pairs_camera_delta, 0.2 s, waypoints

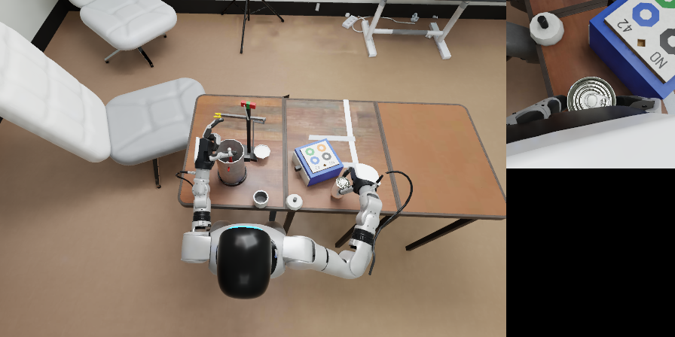R 345 60 1070, -48 27 84, 33 -83 46, 52, tips -20 102 173, -21 167 177, -20 111 95, -39 113 88, -57 125 83. L -90 -110 964, 88 -38 -28, -38 -92 5, 104, tips 4 71 174, 4 198 174, 13 112 98, 34 115 95, 53 125 92. Camera 1067, 0 -49 -87

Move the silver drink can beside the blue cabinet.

R: position x=+19 y=-4 z=+4 rotation rx=+0.9 ry=+2.1 rz=+2.5 grip=-16 thumb thumb_x=+0 thumb_y=+0 thumb_z=+0 index index_x=+0 index_y=-1 index_z=+0 | L: position x=+0 y=+0 z=+0 thumb thumb_x=+0 thumb_y=+0 thumb_z=+0
